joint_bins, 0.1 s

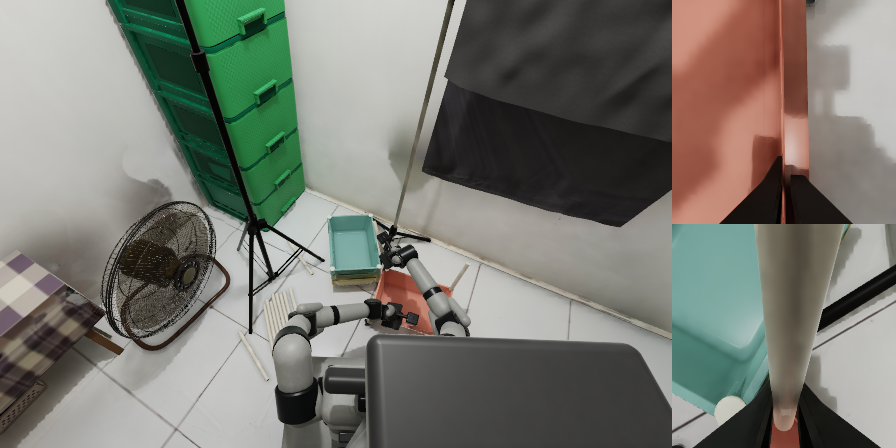R joints -34 21 -29 -81 24 61 -16, 593 -121 214, 42 26 -87, 54 -84 1, 14. L joints -35 2 -78 -73 -6 27 -37, 354 -184 95, -4 -48 -88, -94 32 -13, 3. Camera -116 65 1346, 62 2 -78, 4 -100 0

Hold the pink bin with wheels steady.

128 127 128 130 128 127 128 0 128 128 128 128 128 128 128 0
